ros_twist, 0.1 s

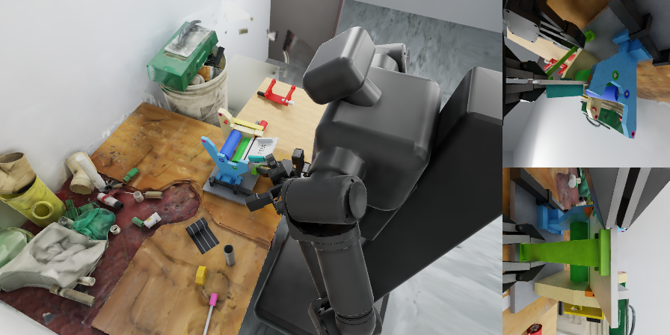R 266 -88 66, 99 9 -14, 9 -100 0, 26. L 219 -56 182, 64 -74 -23, 37 3 93, 6. Camera -1 540 1028, 25 -52 -82, -90 -44 0

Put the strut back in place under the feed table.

right_twist: {linear: {x: 0.000, y: 0.000, z: 0.000}, angular: {x: 0.00, y: 0.00, z: 0.00}}
right_gripper: {position: 0.000}
left_twist: {linear: {x: -0.006, y: 0.000, z: -0.018}, angular: {x: 0.01, y: -0.15, z: 0.00}}
left_gripper: {position: 0.000}
